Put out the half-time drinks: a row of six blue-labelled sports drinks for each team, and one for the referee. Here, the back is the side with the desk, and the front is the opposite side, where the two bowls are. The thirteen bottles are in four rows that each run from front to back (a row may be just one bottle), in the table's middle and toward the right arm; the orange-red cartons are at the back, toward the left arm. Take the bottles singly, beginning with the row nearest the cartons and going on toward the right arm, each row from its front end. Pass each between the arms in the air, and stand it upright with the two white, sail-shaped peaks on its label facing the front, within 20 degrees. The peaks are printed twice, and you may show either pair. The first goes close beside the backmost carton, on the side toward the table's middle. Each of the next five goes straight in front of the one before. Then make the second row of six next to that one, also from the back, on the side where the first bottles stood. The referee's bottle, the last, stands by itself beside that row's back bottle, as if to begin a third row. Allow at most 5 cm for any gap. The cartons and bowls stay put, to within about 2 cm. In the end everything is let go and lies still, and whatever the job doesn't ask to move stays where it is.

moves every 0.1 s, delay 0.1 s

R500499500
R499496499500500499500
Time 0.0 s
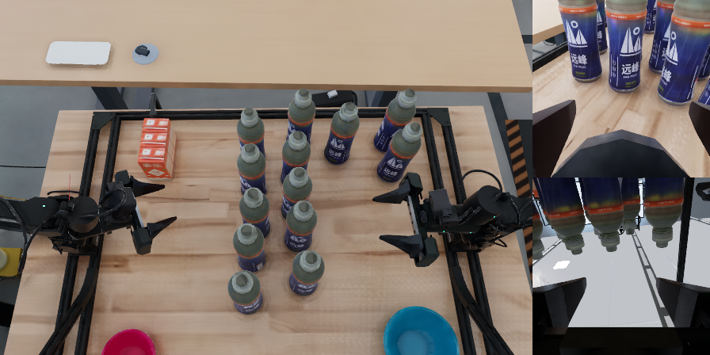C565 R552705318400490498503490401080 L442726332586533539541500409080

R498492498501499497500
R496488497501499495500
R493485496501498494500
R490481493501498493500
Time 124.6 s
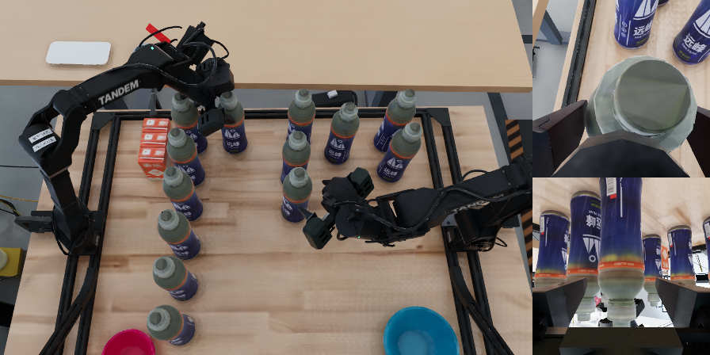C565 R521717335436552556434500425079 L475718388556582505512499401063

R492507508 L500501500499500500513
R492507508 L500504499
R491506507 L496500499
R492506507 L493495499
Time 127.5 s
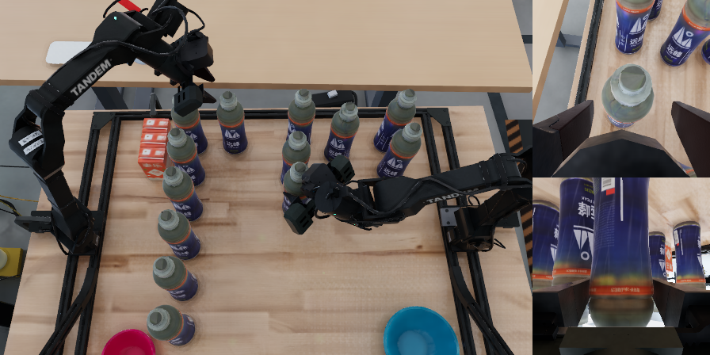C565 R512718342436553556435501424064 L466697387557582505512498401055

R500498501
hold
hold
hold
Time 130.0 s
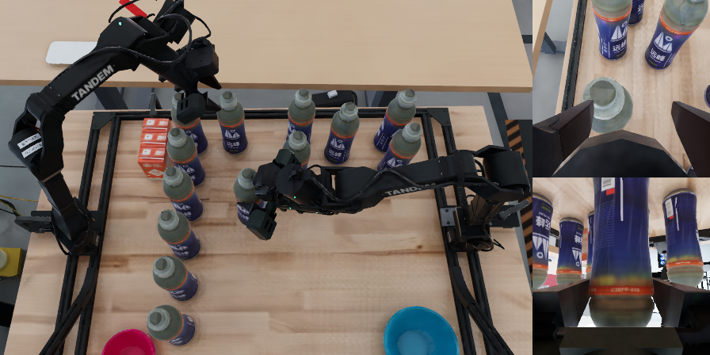C565 R486712336420552531464500407064 L473694372560580495494498400055

L529482392499534489500
L516485406498530491500
L505490438498519495500
L501496474499508498500
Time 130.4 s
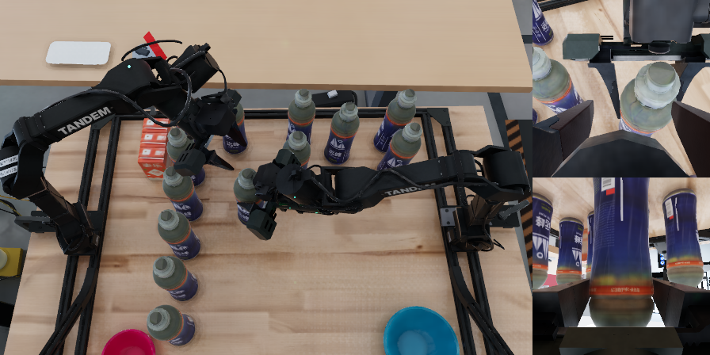C565 R485712336420552531464500407064 L481689339563572470458499409055

L499500495
hold
hold
hold
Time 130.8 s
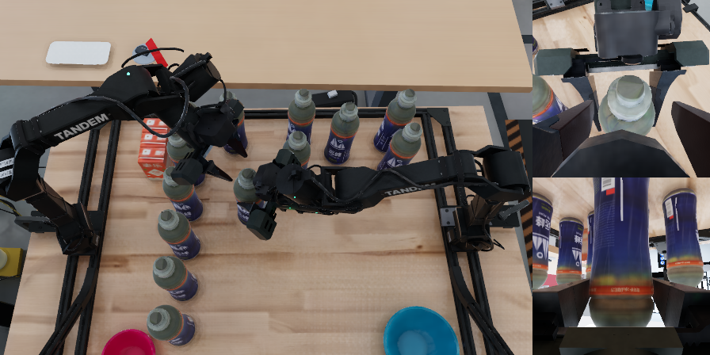C565 R485712336420552531464500407064 L481688335562571467455499411055

hold
L503503499
L507506498500500501500
L508509496
L507510497
L507509497
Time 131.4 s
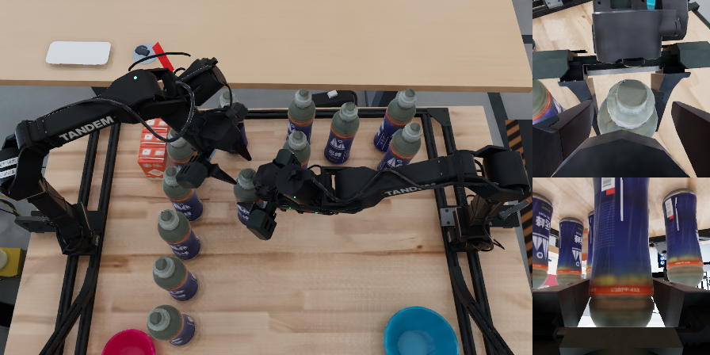C565 R485712336420552531464500407064 L483691334562571467454499411055

L507509497
L507510497
L506511497
L505508498
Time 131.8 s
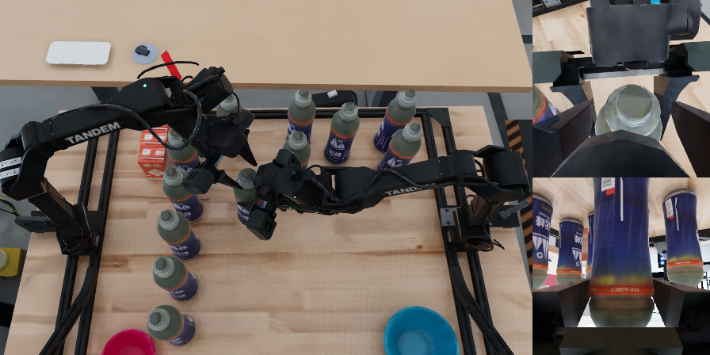C565 R485712336420552531464500407064 L486695332562572467454499411055

L504505498
L502502500500499500460
L500501500500499501460
L500501500500500500460
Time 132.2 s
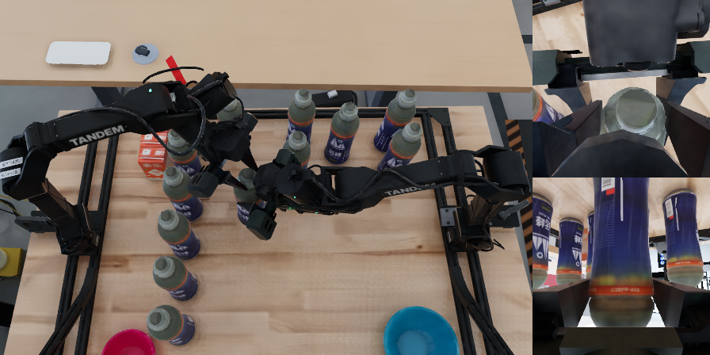C565 R485712336420552531464500407064 L487696332562572467455498411039

L500500500500500500462
L500501501500500501462
L500499500500500500462
R501502500500500499515
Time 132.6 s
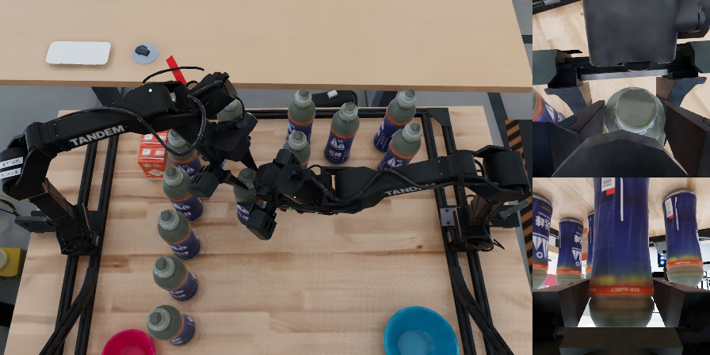C565 R485712336420552531464500407064 L487696332561572467455498411039

R501504500500500499515 L500499499
R504500498500500499513
R508499497 L501496500
R511498495 L501496500
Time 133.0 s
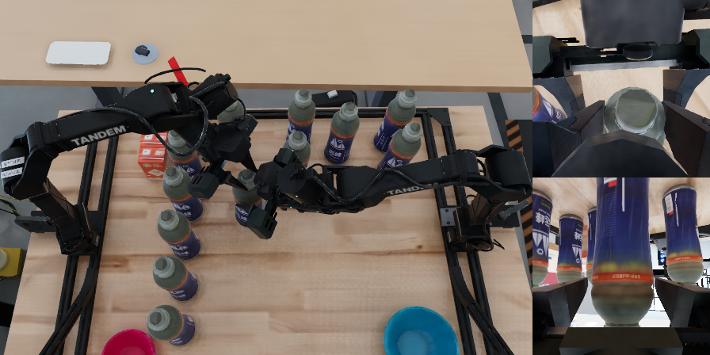C565 R486710336420551531464499407077 L486697332560573467455497411039

R511500496 L501496500
R507502498 L501497500
R506502498 L500497500
R507501497 L500497500
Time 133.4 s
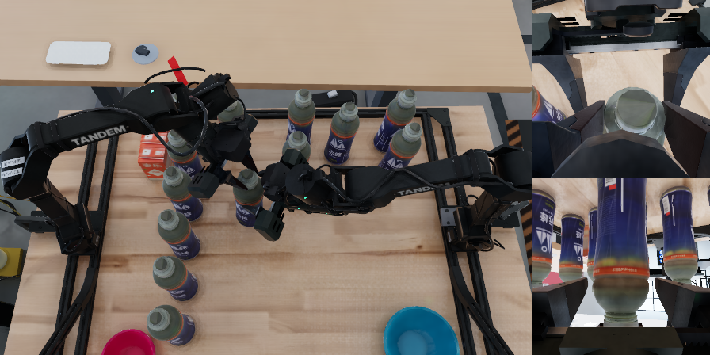C565 R489709335420551531464500407077 L487697332560573468455498411039

R507501497
R506501498
R507501498
R506502497
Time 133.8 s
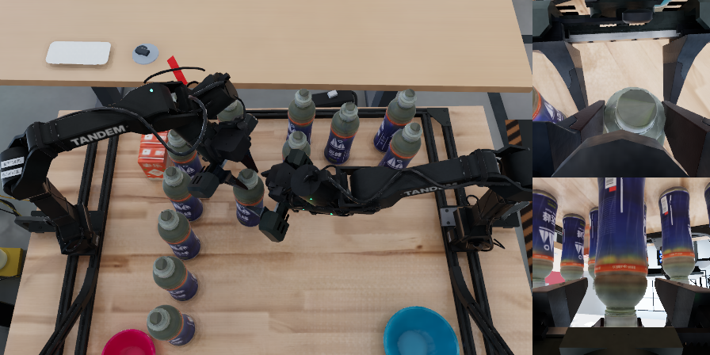C565 R492707334420551531464500407077 L487696332561572468455498411039

R505502497
R505503498
R505503499
R504503499
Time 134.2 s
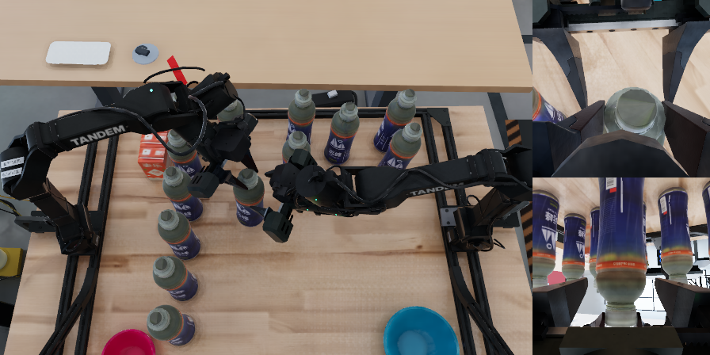C565 R493706333420551531464500407077 L487696332561572468455498411039

R505503499
R505503499
R504503499
R504503498
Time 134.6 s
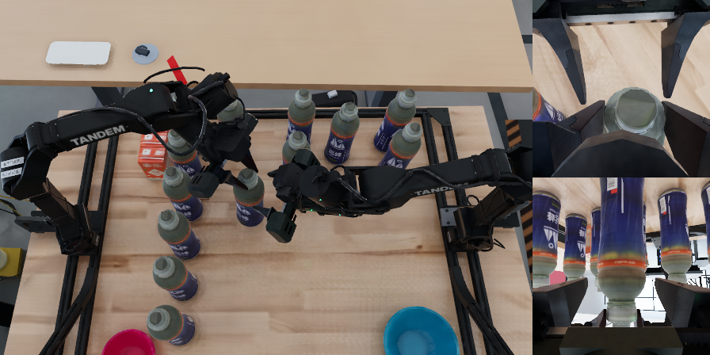C565 R495705332420551531464500407077 L487696332561572467455498411039

R504502499
R504502499
R504503499
R504503499
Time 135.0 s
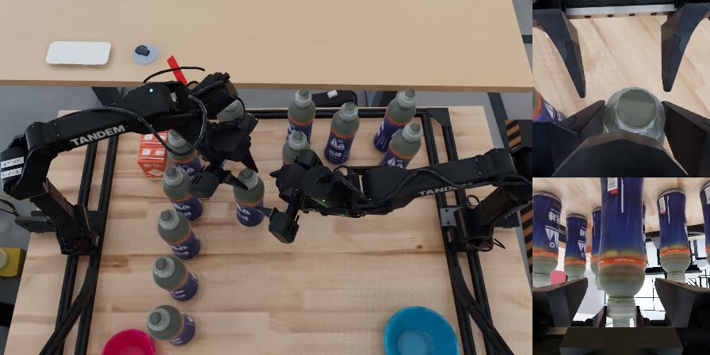C565 R496704332420551531464500407077 L487696332561572467455498411039

R504502498
R503503498
R501504500
R501505500
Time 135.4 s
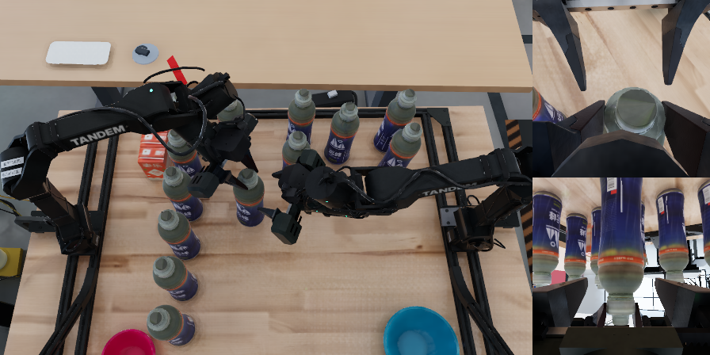C565 R497703331420551531464500407077 L487696332561572467455498411039

R501505500
R501505500
R501504500
R501503500
R500502500
R500502500
hold
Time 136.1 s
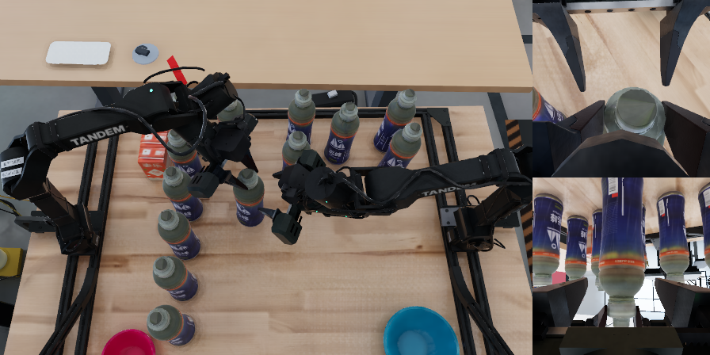C565 R497704331420552531464500407077 L487696332561572467455498411039

hold
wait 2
L498502511501495500490
L491507535501483500490
L482513563501469499490
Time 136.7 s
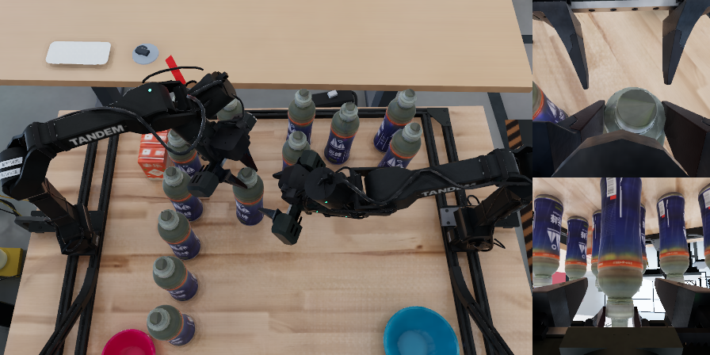C565 R497705331420552531464500407077 L486697335562572471459498409039

L472516576500461499490
L468514570500463498490
L475508546500475498490
L488503519500489499490
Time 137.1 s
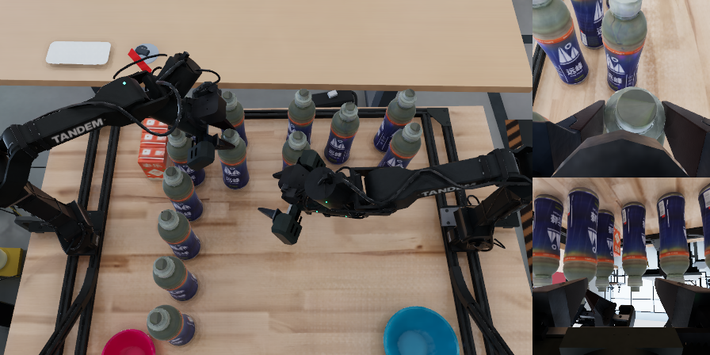C565 R497705332420552531464500407077 L477702361569572504506500400039

L498501503
hold
hold
hold
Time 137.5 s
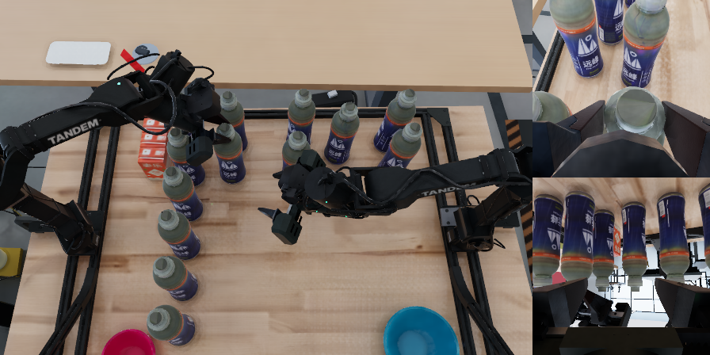C565 R497705332420552531464500407077 L475703363569572508511500401039

hold
R507503507500504500500
R526508523499512499500
R550517541499522498500
R564520550499528499500
R563521543500526500500
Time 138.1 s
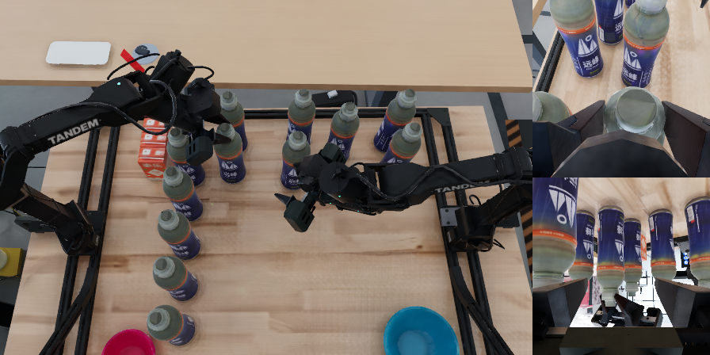C565 R511708342429553546446500416077 L475703363569572508511500401039

R544514528501518500500
R519506511501508500500
R504500502
R501500500
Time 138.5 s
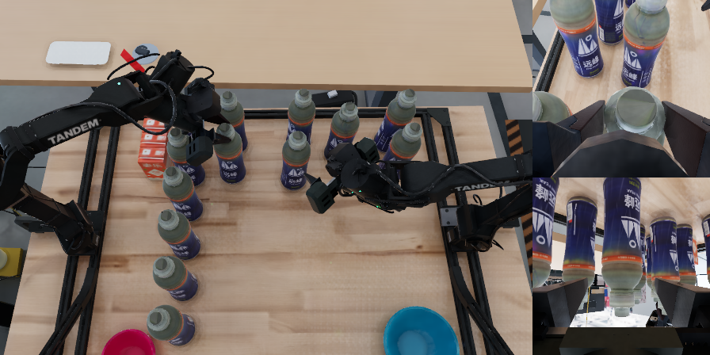C565 R525713352440552561429501430077 L475703363569572508512500401039

hold
hold
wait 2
R497502503 L500503500
R494505506 L500508500
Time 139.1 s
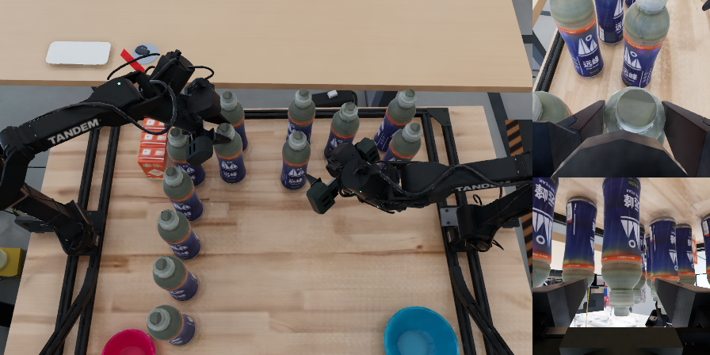C565 R525713352440552561429500430077 L475703364569572508512500401039

R492507508 L500510500
R492508508 L501510500
R492507508 L500507500
R492507507 L500505500
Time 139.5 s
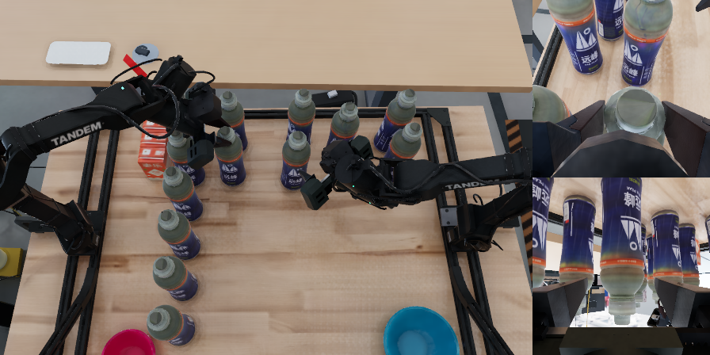C565 R522716355440552561429500430077 L475707363569572508511500401039

R492507507 L500503500500500500514
R492507508 L500501500499500500510
R492507508 L500501500499500500509
R492506508 L499502500
